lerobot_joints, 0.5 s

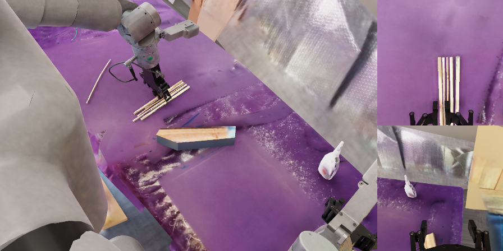R joints -13 7 -2 -106 5 38 7, 457 -223 211, 80 12 -59, 14 -99 -2, 70. L joints -35 39 58 -50 -85 48 19, 438 364 18, 15 1 -99, 11 -99 1, 11. Camera 10 -340 940, 37 49 -79, 80 -60 0
{"right_j1.pos": -13.3, "right_j2.pos": 6.9, "right_j3.pos": -1.7, "right_j4.pos": -106.2, "right_j5.pos": 4.7, "right_j6.pos": 38.4, "right_j7.pos": 6.7, "right_grip.pos": 100, "left_j1.pos": -34.8, "left_j2.pos": 38.9, "left_j3.pos": 58.2, "left_j4.pos": -50.3, "left_j5.pos": -84.6, "left_j6.pos": 48.2, "left_j7.pos": 18.5, "left_grip.pos": 16}

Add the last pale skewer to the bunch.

{"right_j1.pos": -13.3, "right_j2.pos": 6.9, "right_j3.pos": -1.7, "right_j4.pos": -106.2, "right_j5.pos": 4.7, "right_j6.pos": 38.4, "right_j7.pos": 6.7, "right_grip.pos": 100, "left_j1.pos": -33.5, "left_j2.pos": 41.1, "left_j3.pos": 56.5, "left_j4.pos": -54.1, "left_j5.pos": -87.8, "left_j6.pos": 48.6, "left_j7.pos": 22.3, "left_grip.pos": 15}
